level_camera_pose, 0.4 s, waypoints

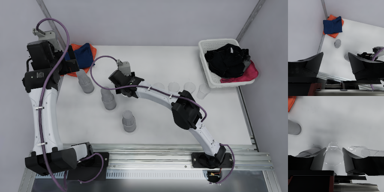R -98 848 526, -14 70 70, 98 1 20, 63. L -342 608 478, -18 55 81, 98 -1 22, 89. Camera 951, 0 88 48, 100 0 0
R476712381486570570598501520063 L415652370482555581598499522089

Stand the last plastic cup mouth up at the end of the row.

R478713381489571570598497518062 L415654370483559579598500521089
